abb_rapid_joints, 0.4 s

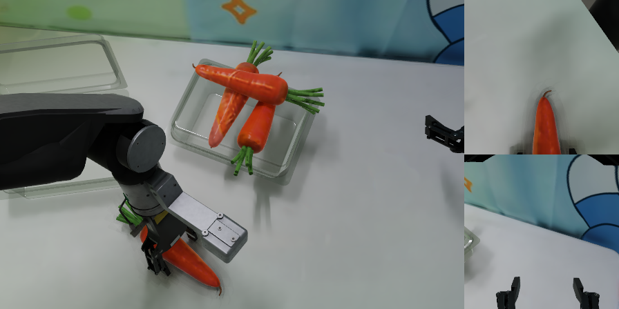R joints -5 14 24 -115 -12 53 51, 465 -313 144, 77 24 -59, 27 -96 -4, 70. L joints -90 35 127 -98 -28 13 -53, 291 97 23, -28 -17 -95, -80 59 13, 62. Camera 107 10 836, 39 1 -92, 1 -100 0
T_ROB_R: MoveAbsJ [-5.4,14.1,23.7,-115.0,-12.1,53.1,50.9], vmax, fine, tool0;
T_ROB_R: g_MoveTo 70.4;
T_ROB_L: MoveAbsJ [-90.5,34.5,126.7,-98.4,-28.0,12.6,-53.5], vmax, fine, tool0;
T_ROB_L: g_MoveTo 61.7;

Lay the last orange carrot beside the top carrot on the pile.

T_ROB_L: MoveAbsJ [-90.3,34.4,126.7,-98.2,-28.2,12.5,-53.6], vmax, fine, tool0;
T_ROB_L: g_MoveTo 41.8;
